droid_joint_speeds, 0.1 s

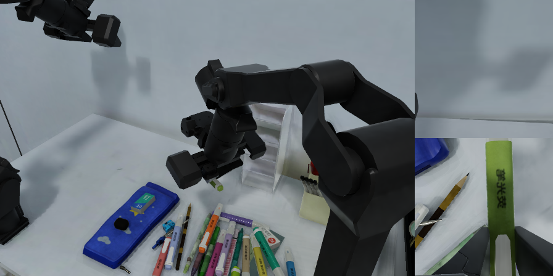R joints 47 92 67 -47 -4 -12, 228 -43 105, 16 29 -94, 87 -50 -1, 10. L joints 0 70 75 -43 1 -1, 358 311 290, 78 -1 -63, 0 -100 2, 86. Camera -221 -263 536, 74 38 -56, 45 -89 0

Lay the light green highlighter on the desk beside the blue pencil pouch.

[0.87, 0.80, 0.74, 0.10, 0.15, 0.41, 0.96, 0.00, 0.00, 0.00, 0.00, 0.00, 0.00, 0.00]
